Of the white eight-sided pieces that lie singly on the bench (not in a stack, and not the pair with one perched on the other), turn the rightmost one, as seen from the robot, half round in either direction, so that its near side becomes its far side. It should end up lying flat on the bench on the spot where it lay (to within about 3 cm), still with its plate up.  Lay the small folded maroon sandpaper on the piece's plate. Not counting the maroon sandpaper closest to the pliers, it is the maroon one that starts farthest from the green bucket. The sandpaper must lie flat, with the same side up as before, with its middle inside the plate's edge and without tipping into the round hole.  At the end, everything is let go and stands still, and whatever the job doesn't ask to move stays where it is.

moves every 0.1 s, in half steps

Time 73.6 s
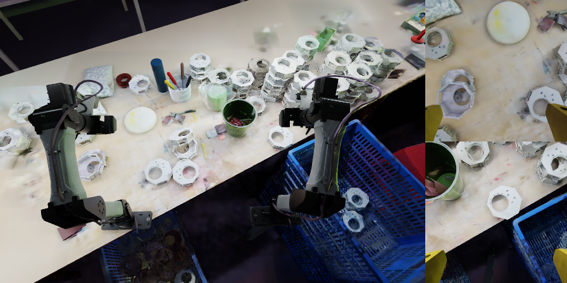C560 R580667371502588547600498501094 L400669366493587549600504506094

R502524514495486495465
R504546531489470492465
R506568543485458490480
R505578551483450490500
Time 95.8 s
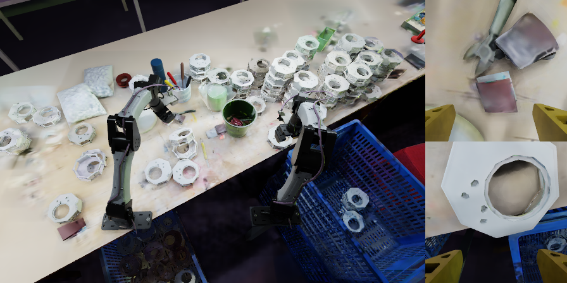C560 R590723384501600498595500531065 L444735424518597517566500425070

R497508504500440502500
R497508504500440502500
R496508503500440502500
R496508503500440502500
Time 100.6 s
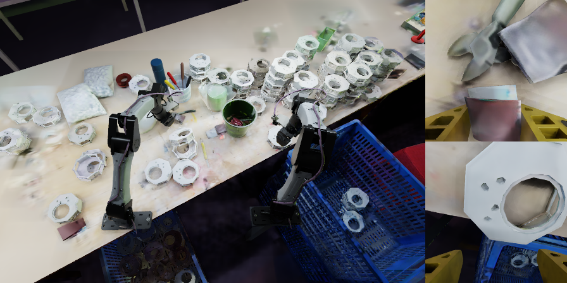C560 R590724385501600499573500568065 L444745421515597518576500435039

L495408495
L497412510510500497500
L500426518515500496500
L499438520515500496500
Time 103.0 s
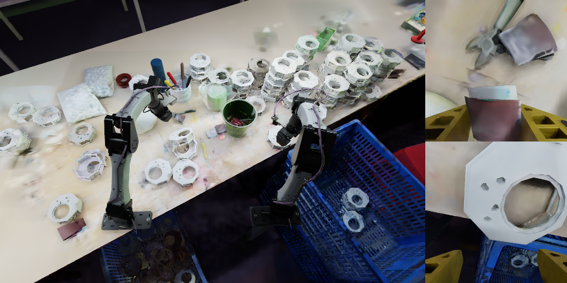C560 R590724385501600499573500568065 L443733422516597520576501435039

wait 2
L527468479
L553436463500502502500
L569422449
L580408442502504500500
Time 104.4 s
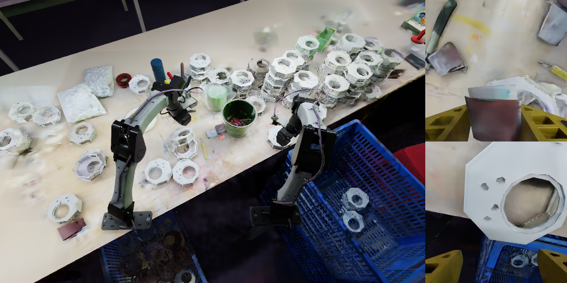C560 R590724385501600499573500568065 L469718406518597518571500430039

L554444445502496502500
L540448455
L546444456506498501500
L550440458508496501500
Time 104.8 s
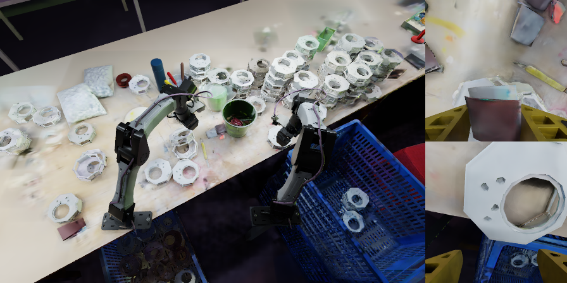C560 R590724385501600499573500568065 L478717399517598515571499429039

L559434453510496501500
L547436462510496499500
L550444458508496499500
L548450456506496499500
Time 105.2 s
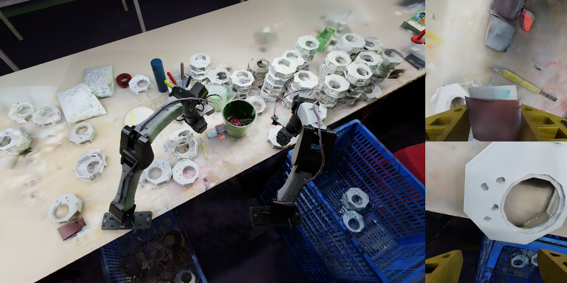C560 R590724385501600499573500568065 L488714393517597515569499428039

L559448453506496499500
L545456462506496499500
L550468458506496501500
L550486456502496502500
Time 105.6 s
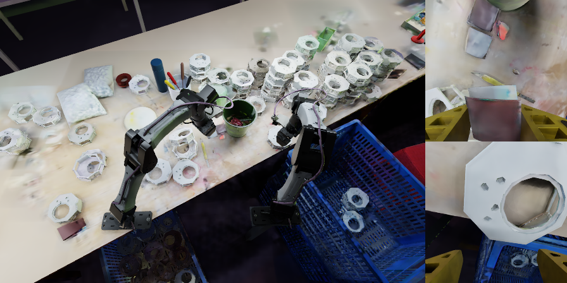C560 R590724385501600499573500568065 L497709387519597517568500427039

L561490454501496504500
L549492466504496503500
L549510464501496504500
L547520464499494506500
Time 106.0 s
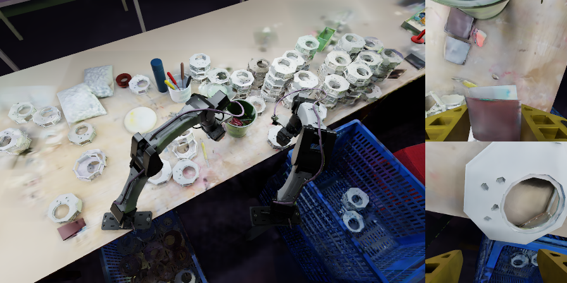C560 R590724385501600499573500568065 L507708380520596518567499426039

L557526463501494506500
L544520472501496506500
L545528468501496504500
L544532474504496503500
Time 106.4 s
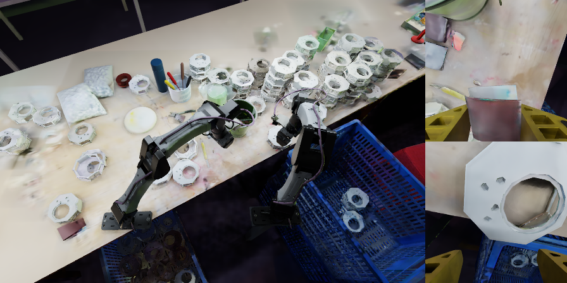C560 R590724385501600499573500568065 L516713374519597516567499425039

L554544475506496503500
L543540483506496503500
L541554483
L538558489506496501500
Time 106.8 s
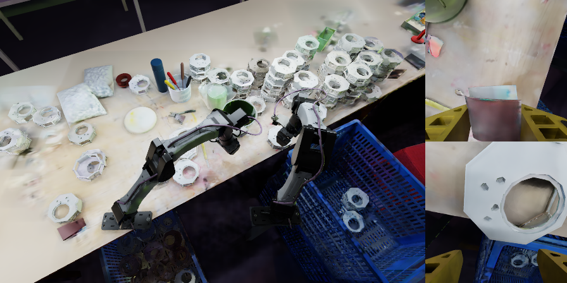C560 R590724385501600499573500568065 L523719370518597515566500425039

L539570493506496501500
L529560496
L525566495
L518564498
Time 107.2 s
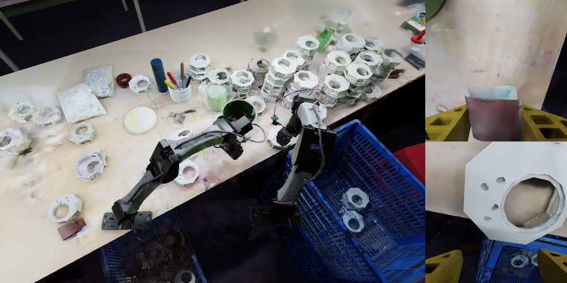C560 R590724385501600499573500568065 L528730369518597516566500425039

L518562502506498501500
L518560502
L514550500
L510540499
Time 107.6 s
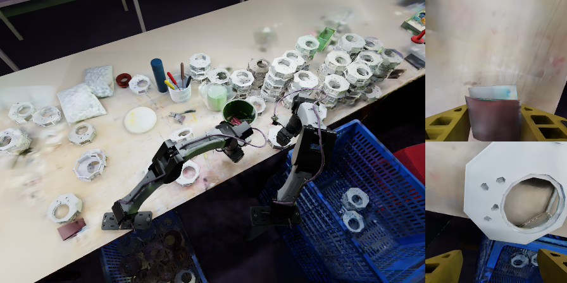C560 R590724385501600499573500568065 L530738369519597516566500425039

L508532499
L504530501504498503500
L502530500503498504500
L500532498503498504500
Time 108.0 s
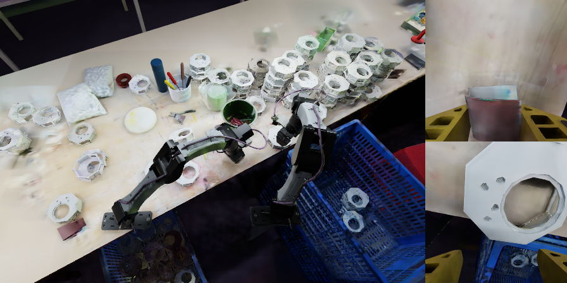C560 R590724385501600499573500568065 L531741370520597516566499425039

L498532498503498504500
L498530498503498504500
L500526498503498504500
L498520498503498504500
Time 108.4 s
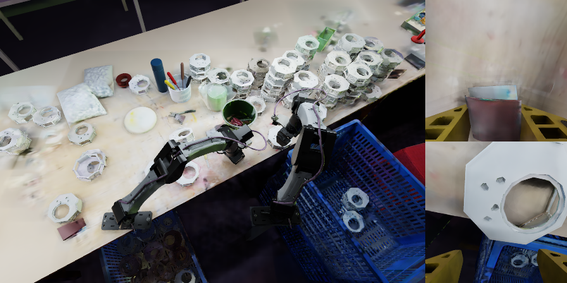C560 R590724385501600499573500568065 L531744370520597517566499425039

L497516496503498504500
L497512496503498504500
L497510496503498504500
L497508496503498504500
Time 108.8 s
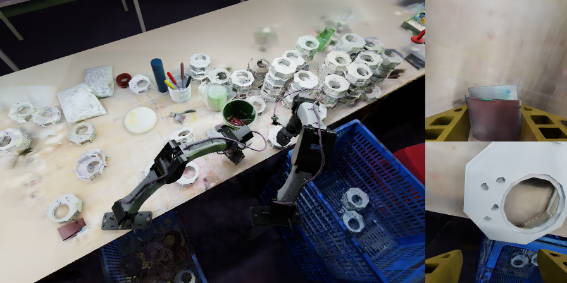C560 R590724385501600499573500568065 L531745370519597517566500425039

L497508496503498504500
L496506497
L496504497
L497504496
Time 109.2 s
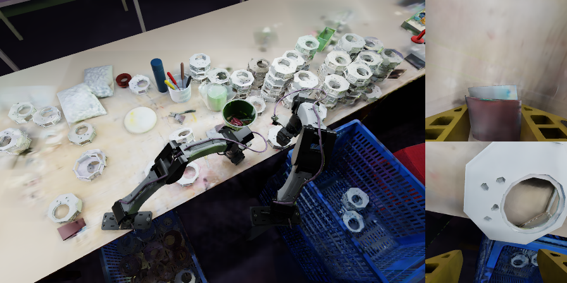C560 R590724385501600499573500568065 L531745370518596519567502425039

L497504496
L496506497
L496504497
L496504497
L496504497
L496504497
L496504497
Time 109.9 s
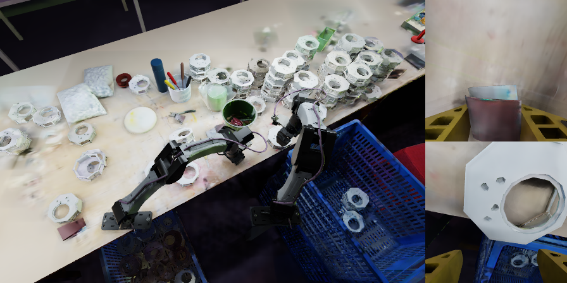C560 R590724385501600499573500568065 L531745370518596519567502426039

L496504497498500502521
L496504497498500502521
L497506496498500502513
L499506494
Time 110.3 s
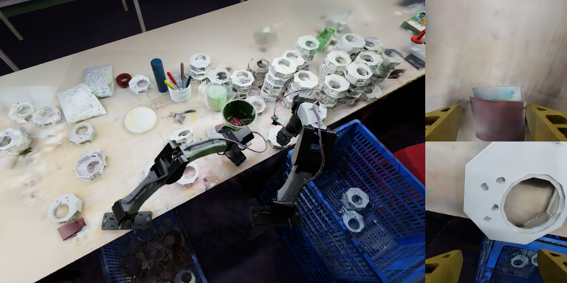C560 R590724385501600499573500568065 L531745371518596521567503426058

L499506494
L499506494
L497486492
L495466489
L492432487
L490396487
L495398493
L505408505505500493500
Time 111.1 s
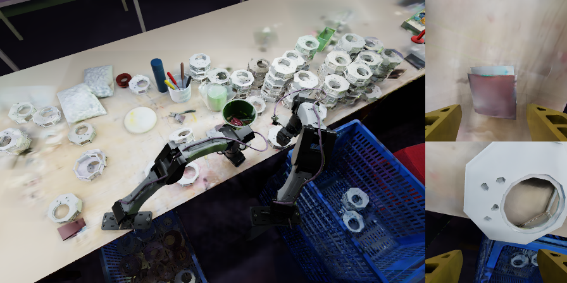C560 R590724385501600499573500568065 L529741367513598516567503425059

L505426509505500491500
L509432511508500489500
L512434514508500487500
L514434516510500487500
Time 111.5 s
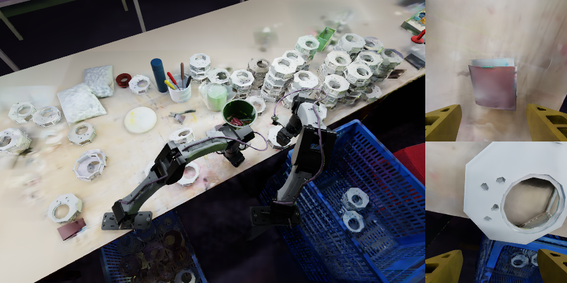C560 R590724385501600499573500568065 L528739367512598515567503425059

L514436516510500487500
L512444514510500489500
L507466511505500493500
L501494504
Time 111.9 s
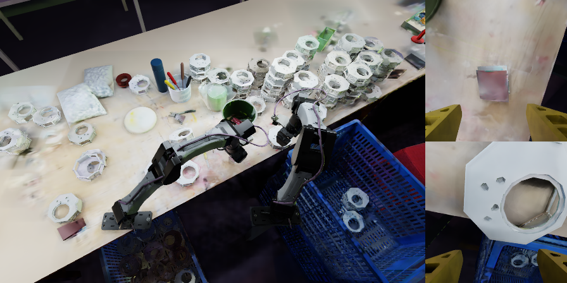C560 R590724385501600499573500568065 L530730368519596519567502426059

L496514501
L496518497
L496518497
L496518497
L496518497
L496518497
L496518499
L498516500
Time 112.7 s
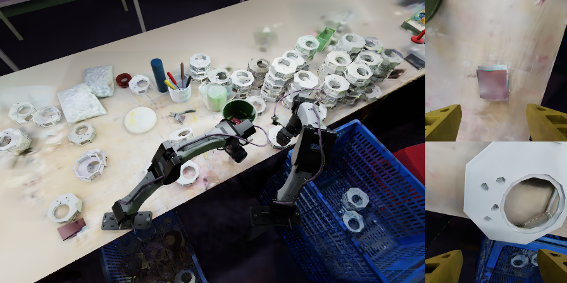C560 R590724385501600499573500568065 L530730368518597519566502425059

L498514500
L498512500
L498512500
L500508500
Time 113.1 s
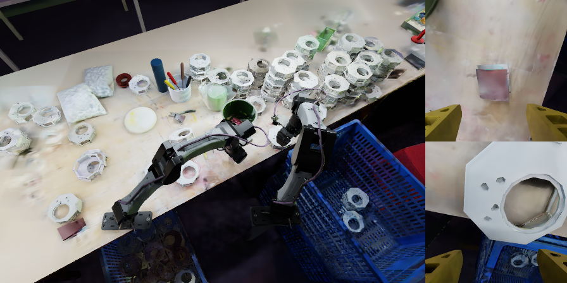C560 R590724385501600499573500568065 L530731368517597518566502425059

L500506502
hold
hold
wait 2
R475486491 L474488501500496500500
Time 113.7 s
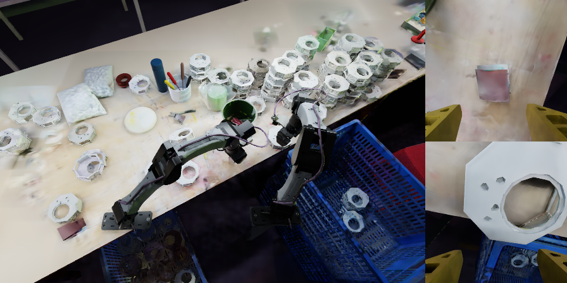C560 R590724385501600499573500568065 L530732368517597518566502425059

R450474483 L446478499500492500500
R427462474500498500500 L424458498502490498500
R438458478 L448424509508492489500
R441450476 L461398517513492481500
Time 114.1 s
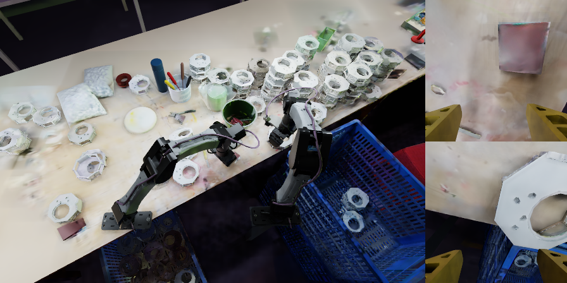C560 R580721382501600497571502570065 L517735366510598514569503428059

R437454473504502499500 L460404515515492482500
R426454468 L435420503510490489500
R439462474 L449436503507492491500
R441462474 L449434505507492491500
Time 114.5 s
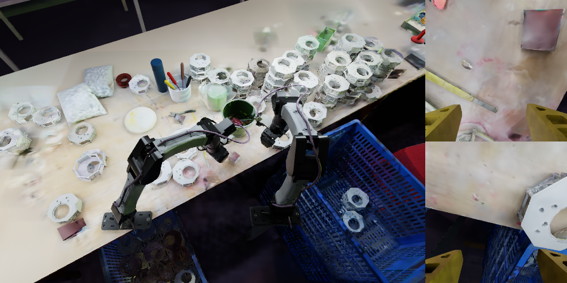C560 R569716379501600497570501571065 L508728367512598516573503431059

R439464472502504500500 L445434505507492491500
R425460470 L428430498507492493500
R439464476 L445434503507494491500
R438464478506504501500 L445432503507494491500
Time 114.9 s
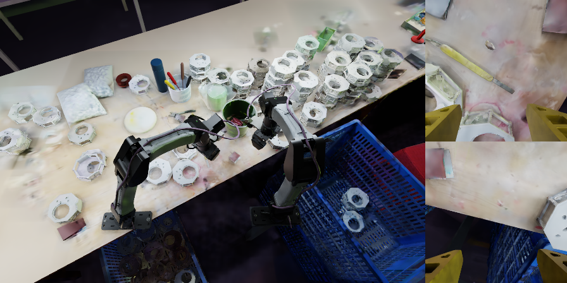C560 R559714375502600495570502572065 L498723367512598518576503435059

R434466479508504501500 L440436498507494493500
R420462477508502501500 L424438494505492495500
R436464483508502501500 L440442496507494495500
R439472488510504503500 L440440496507494495500
